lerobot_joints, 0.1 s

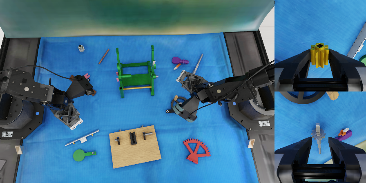R joints 4 -5 51 -37 51 -25, 83 -224 68, 48 2 -88, 50 81 30, 29. L joints -4 -14 52 -1 51 -42, -19 246 65, 0 -1 -100, -78 -63 1, 27. Camera -207 3 771, 36 -1 -93, -3 -100 0
{"right_j1.pos": 4.4, "right_j2.pos": -5.1, "right_j3.pos": 50.8, "right_j4.pos": -36.7, "right_j5.pos": 51.2, "right_j6.pos": -25.4, "right_grip.pos": 44, "left_j1.pos": -3.7, "left_j2.pos": -14.1, "left_j3.pos": 51.7, "left_j4.pos": -1.1, "left_j5.pos": 51.4, "left_j6.pos": -42.1, "left_grip.pos": 40}

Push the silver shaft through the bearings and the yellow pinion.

{"right_j1.pos": 6.0, "right_j2.pos": -3.3, "right_j3.pos": 50.3, "right_j4.pos": -36.2, "right_j5.pos": 52.0, "right_j6.pos": -24.5, "right_grip.pos": 46, "left_j1.pos": -3.7, "left_j2.pos": -14.1, "left_j3.pos": 51.7, "left_j4.pos": -1.1, "left_j5.pos": 51.4, "left_j6.pos": -42.1, "left_grip.pos": 23}
